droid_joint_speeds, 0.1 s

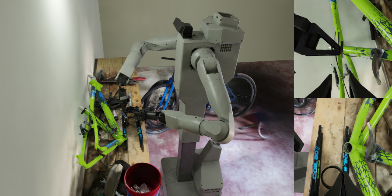R joints -72 -28 91 95 -46 -42 34, 527 132 237, -4 57 -82, 100 4 -2, 3. L joints -5 68 -41 -127 -52 28 -6, 454 178 241, 89 -44 -15, -4 25 -97, 24. Camera 534 1576 1332, -9 -82 -56, -99 11 0

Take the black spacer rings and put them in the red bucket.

[-0.01, 0.00, 0.01, 0.00, -0.01, 0.00, 0.00, 1.00, 0.04, -0.07, -0.04, 0.00, -0.09, 0.02, 0.08, 0.72]
